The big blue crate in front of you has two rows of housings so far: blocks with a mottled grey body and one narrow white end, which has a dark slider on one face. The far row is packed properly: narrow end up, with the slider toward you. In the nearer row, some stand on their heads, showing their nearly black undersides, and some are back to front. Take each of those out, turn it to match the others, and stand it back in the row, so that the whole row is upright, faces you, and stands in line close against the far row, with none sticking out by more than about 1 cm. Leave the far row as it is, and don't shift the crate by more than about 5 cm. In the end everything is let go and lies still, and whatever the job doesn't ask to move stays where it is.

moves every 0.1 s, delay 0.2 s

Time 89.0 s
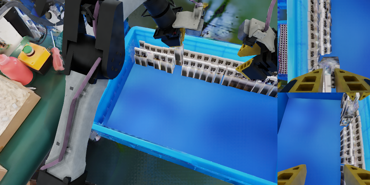C562 R548625333431570517526502596046 L513641365538592492466505406014

R500502500 L500505504501500504490
R500502500 L502505505501500503490
R500502500 L502505505
R500502500 L501503503
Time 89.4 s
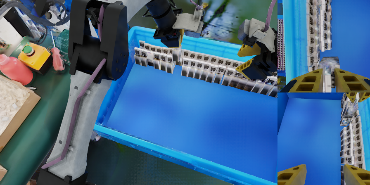C562 R548625333431570517526502596046 L513643367536593492466505406014

R500502500
R500502500
R500502500 L500498501
R500502500 L500498501
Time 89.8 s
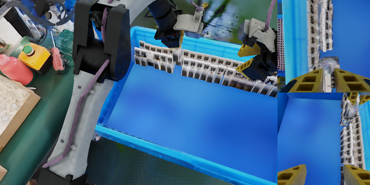C562 R548625333431570517526502596046 L513644367535593491466504406014

R500502500
R500502500
R500502500
R500502500
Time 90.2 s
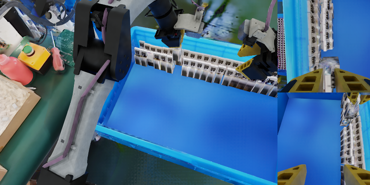C562 R548625333431570517526502596046 L513643367534594492465505406014

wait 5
L503501500500500498490
L505503501
L504504501
L504505501
L504505501
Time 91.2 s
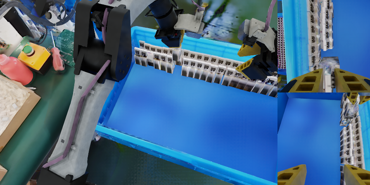C562 R548625333431570518526502596046 L513644367534594492465504406014

L504505501501500497490
L504508500501500497490
L503512499
L503513499
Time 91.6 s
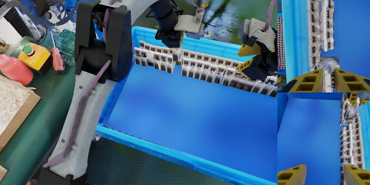C562 R548625333431570518527502596046 L514646368534594492465505406014

L504514501
L503523500
L503530500
L503527499
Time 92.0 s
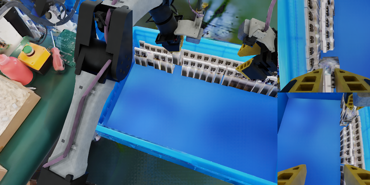C562 R548626333431570517527502596046 L514650368534594493465506406014

L502528498
L502524499
L503519500
L503518500
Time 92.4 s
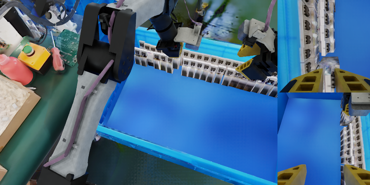C562 R548626333431570517527502596046 L514659368534594493465506406014

L503516499
L503515499
L503512499
L504511500501500497490
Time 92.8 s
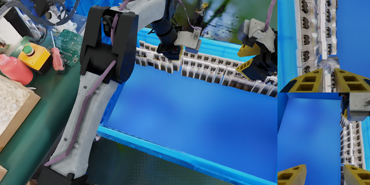C562 R548626333431570517527502596046 L514663368534594493465506406014

L504509502502500497490
L505509502502500497490
L504508501
L503507499
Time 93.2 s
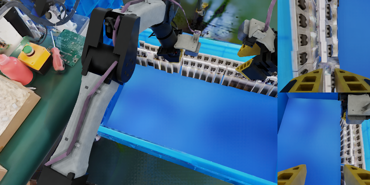C562 R548626333431570517527502596046 L514665369535594495465508406014

L502507497
L502505497
L502504497
L502504497
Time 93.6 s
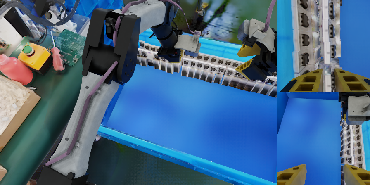C562 R548626333431570517527502596046 L514666369535594495465508407014

L502503497
L502502497
L502501497
L502499498
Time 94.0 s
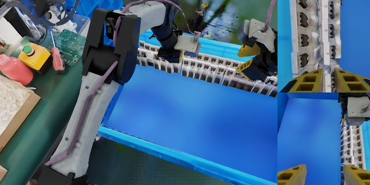C562 R548626333431570517527502596046 L514667369536593495466508406014

L501499499
hold
hold
hold
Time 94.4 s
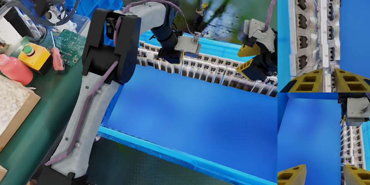C562 R548626333431570517527502596046 L515667368537593495466508406014

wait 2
L499500500500500500519
L499499500500500500519
L500500500500500500516
hold
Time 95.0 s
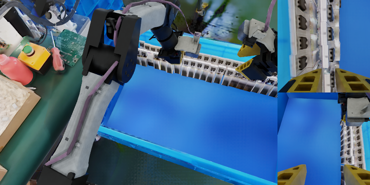C562 R548626333431570517527502596046 L515667368537593494466507406031

L500499502
L500499502
L500493502
L500488501
L500480501
L500472502
L500452502
L501431504
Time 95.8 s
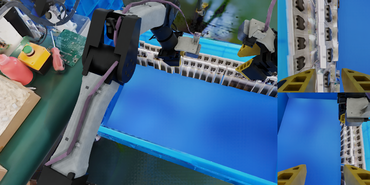C562 R548626333431570517527502596046 L515667367536593493466506406031

L491434512504500501500
L481445519507500503500
L466466520507499506500
L453482520506499510500
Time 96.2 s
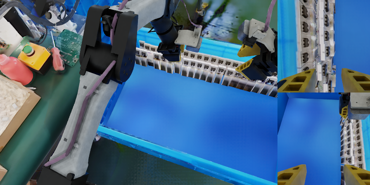C562 R548626333431570517527502596046 L515656368536593493465507407031

L452487521506499511500
L452487521507500511500
L456486521507501511500
L460486520507501510500
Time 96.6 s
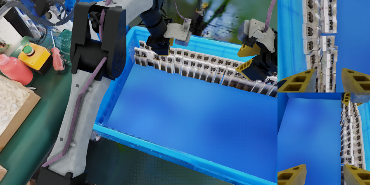C562 R548626333431570517527502596046 L500656373528596496467506406031

L468485517507501509500
L474493514506501509500
L479498511505501508500
L482501510505500508500
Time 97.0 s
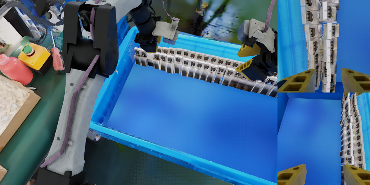C562 R548626333431570517527502596046 L493655377522597499466507406031

L483503509505500507500
L483505508504500507500
L485505507503500506500
L488504507504500505500
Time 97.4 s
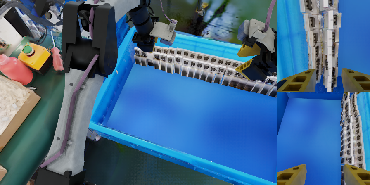C562 R548626333431570517527502596046 L490657378518598502465508407031

L490507506503499505500
L490509504503499505500
L491506505503499505500
L492505503502500505500
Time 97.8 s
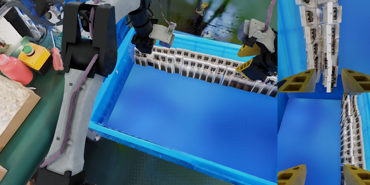C562 R548626333431570517527502596046 L489659379516599504465509407031

L493501504502500504500
L493500503501500503500
L493500503501499503500
L493500503501499503500
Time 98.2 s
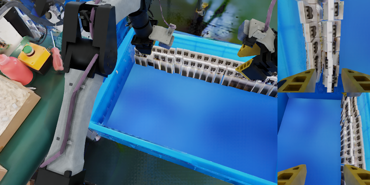C562 R548626333431570517527502596046 L489660379515599505465510407031

L495500502
L496500502
L497500501
L498500501
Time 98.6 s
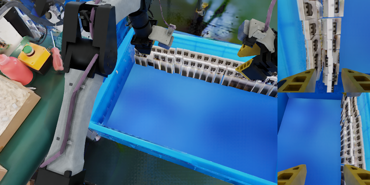C562 R548626333431570517527502596046 L488660379512599505465509407031

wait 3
L499502497498500500500
L498505494497500501500
L498507494497500501500
L499509495
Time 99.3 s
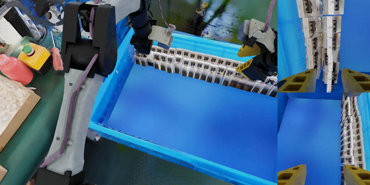C562 R548626333431570517527502596046 L487660379512599505465509407031

L499511496
L499512497
L500512497
L500512499
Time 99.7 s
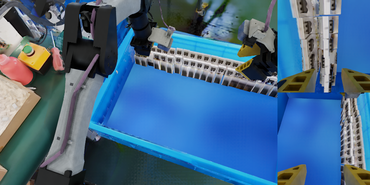C562 R548626333431570517527502596046 L487663378511599503465507406031

L501512501
L501514501500500499500
L501511501
L501505502
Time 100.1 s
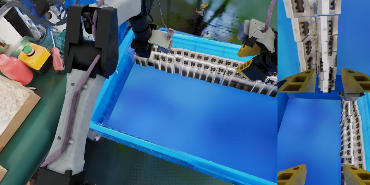C562 R548626333431570517527502596046 L487666378511599503465506406031

L502502502
L501502501
L501502500
L501502500
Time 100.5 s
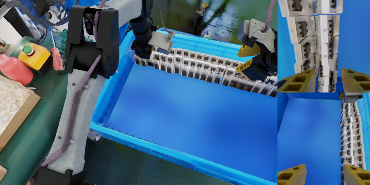C562 R548626333431570517527502596046 L487667378511599504465507406031

L501502500
L501502499
L501502499
L501502499
L501502498
L501502498
L501502498
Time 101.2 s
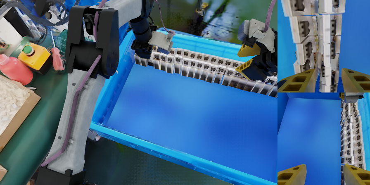C562 R548626333431570517527502596046 L487667379512599504466508406031

L500501498
L500501498
L500501498500500500469
L500500499500500500469
L500499500500500500488
L500499500500501500488
L500499500500501501488
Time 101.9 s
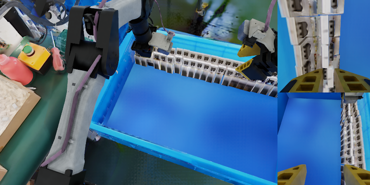C562 R548626333431570517527502596046 L487667378512599504465508406013

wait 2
L496496501501500503490
L491493503503500506490
L492493503503500506490
L492493503502500506490
L492493503502500506490
L493493503502500506490
L493487503502500505490
L493480503502500505490
L493481502502500505490
L494481503502500504490
L496481504502500503490
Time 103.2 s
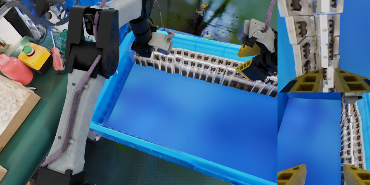C562 R548626333431570517527502596046 L486667378510599503465507406013

L498481504503500502490
L498481505503500502490
L500481506503500501490
L501482506503500500490
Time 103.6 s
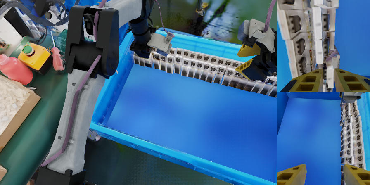C562 R548626333431570517527502596046 L485667377507600503465505406014

L502483507504500499490
L503486508504500499490
L503491506503501499490
L502499503
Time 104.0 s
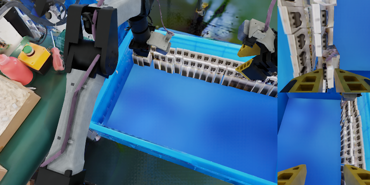C562 R548626333431570517527502596046 L484662379506600505465507407014

L501504501
L501504500
L501504500
L501505500
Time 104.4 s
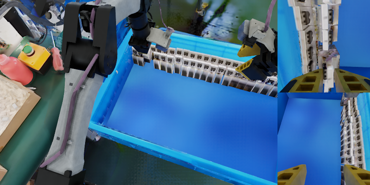C562 R548626333431570517527502596046 L485661379506600506465508407014

L501505500
L501504500
L500505499
L500505498
L500505498
L500505498
L499505497
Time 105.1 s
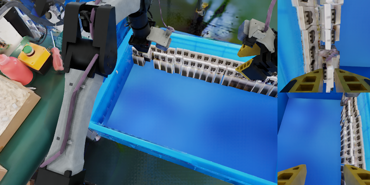C562 R548626333431570517527502596046 L485661380506600507465509407014

L500505497
L501492497498500499490
L502478496498500498490
L504461496497500497490
L506446495497500496490
L507439496498500495490
L506440493497500495490
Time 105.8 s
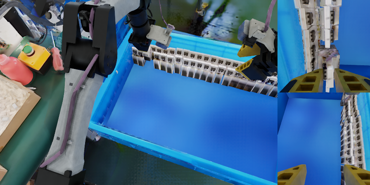C562 R548626333431570517527502596046 L486654381508600506465508407014

L503454490497499497490
L502466490498499497490
L500480489494477497490
L500484492492455496490
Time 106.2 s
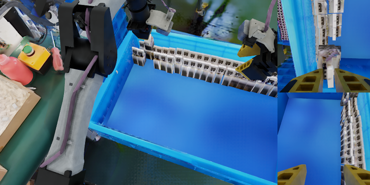C562 R548626333431570517527502596046 L487645380510599505466508406014

L501483495491437496490
L502483497491427495490
L502484499491423495490
L502487498490420495490
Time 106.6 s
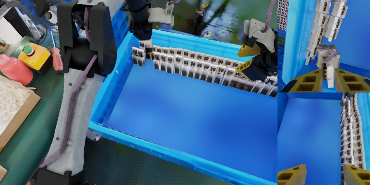C562 R548626333431570517527502596046 L486644379510599503511502401013

L502486498490419495490
L502486499490418495490
L502486500491418495490
L501486501491418496490
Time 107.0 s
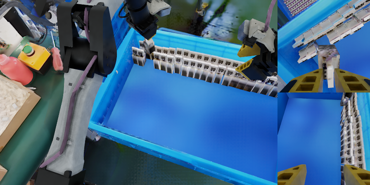C562 R548626333431570517527502596046 L487644377510599501582492443013

L501487501491418496490
L501487501491417496490
L500487501491417496490
L500487501491417496490
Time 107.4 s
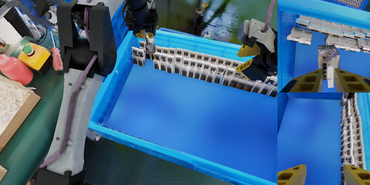C562 R548626333431570517527502596046 L487644377511599500599489507013

L499487501491417497490
L499487501491417497490
L497488501496439501490
L495490499501461505490
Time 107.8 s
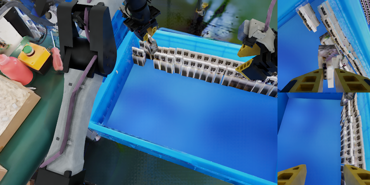C562 R548626333431570517527502596046 L489644377513599500559492580013

L493491498504479510490
L492488499507488513490
L495484502510493513490
L494483502510495513490
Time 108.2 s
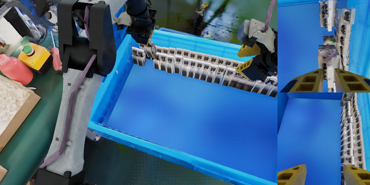C562 R548626333431570517527502596046 L487647375505600500539498592013

L492484503509496512490
L492484505508496509490
L492484505506497507490
L493484504505497505490
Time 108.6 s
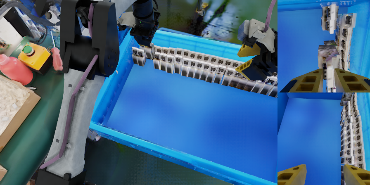C562 R548626333431570517527502596046 L487647374498600504538497592013

L494484503505498504490
L495484503504498503490
L496485502504499503490
L498488502503499502490
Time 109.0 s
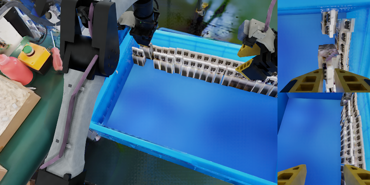C562 R548626333431570517527502596046 L486646375494600507537496593013

L499493500
hold
L500503497
L500504497
